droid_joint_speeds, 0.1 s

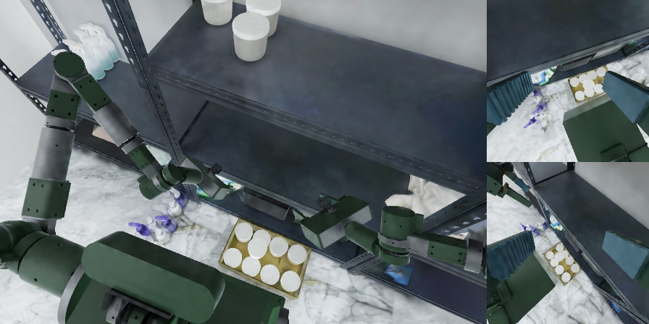R joints 38 55 -35 -133 59 33 69, 361 -190 828, 45 52 -72, 76 -66 0, 86. L joints -22 78 35 -133 -52 60 -112, 400 110 704, 45 -20 -87, -40 -92 0, 86. Camera 37 -109 1578, 46 17 -87, 34 -94 0

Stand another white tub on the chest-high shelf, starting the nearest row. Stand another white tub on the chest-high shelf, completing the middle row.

[-0.47, -0.12, -0.04, -0.01, -0.50, 0.09, 0.09, 0.00, 0.24, 0.08, 0.17, 0.11, 0.27, -0.02, 0.02, 0.00]
